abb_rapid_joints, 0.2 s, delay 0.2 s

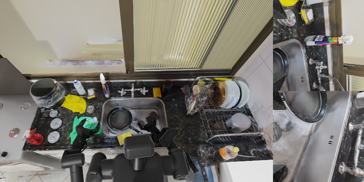R joints 6 -25 16 -144 -41 68 -24, 422 -80 153, 74 33 -59, 43 -90 2, 108. L joints 33 18 52 -157 44 55 -24, 370 331 316, 91 -27 -30, -28 -96 1, 108. Camera -93 9 1408, 55 -2 -84, -4 -100 0
T_ROB_R: MoveAbsJ [5.6,-24.8,15.6,-143.5,-40.7,68.0,-24.0], vmax, fine, tool0;
T_ROB_R: g_MoveTo 108.0;
T_ROB_L: MoveAbsJ [33.1,18.4,51.6,-156.9,44.2,55.4,-24.3], vmax, fine, tool0;
T_ROB_L: g_MoveTo 108.0;

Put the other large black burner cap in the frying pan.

T_ROB_R: MoveAbsJ [16.3,-22.0,6.6,-150.8,-41.3,67.0,-29.9], vmax, fine, tool0;
